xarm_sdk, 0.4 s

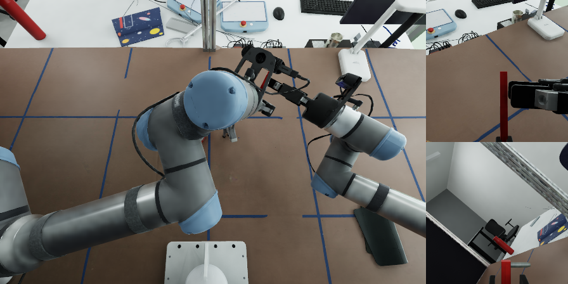R 548 -183 291, 60 80 -1, 51 -40 -76, 30. L 516 -141 259, 51 -40 -76, -57 -82 5, 8. Camera 227 -15 696, 35 -1 -94, -1 -100 1
right.set_servo_cartesian([548.2, -183.3, 290.8, -90.8, -40.3, -36.6])
right.set_gripper_position(295)
left.set_servo_cartesian([516.3, -140.6, 259.3, 176.4, -40.2, -32.8])
left.set_gripper_position(77)

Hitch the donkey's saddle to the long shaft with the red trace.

right.set_servo_cartesian([494.8, -256.1, 281.9, -110.5, -37.0, -24.3])
left.set_servo_cartesian([518.8, -122.4, 241.9, 170.8, -27.8, -17.1])
left.set_gripper_position(0)
